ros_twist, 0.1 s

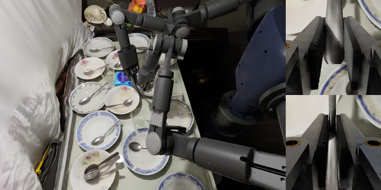R 524 -43 166, -22 17 -96, -62 -79 0, 6. L 469 1 180, 18 -14 -97, -62 -79 0, 15. Camera 344 493 850, 14 -56 -82, -97 -24 0

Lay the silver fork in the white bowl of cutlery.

right_twist: {linear: {x: 0.006, y: -0.005, z: -0.018}, angular: {x: -0.02, y: -0.03, z: -0.04}}
right_gripper: {position: 0.000}
left_twist: {linear: {x: 0.000, y: 0.000, z: 0.000}, angular: {x: -0.01, y: 0.00, z: -0.04}}
left_gripper: {position: 0.000}
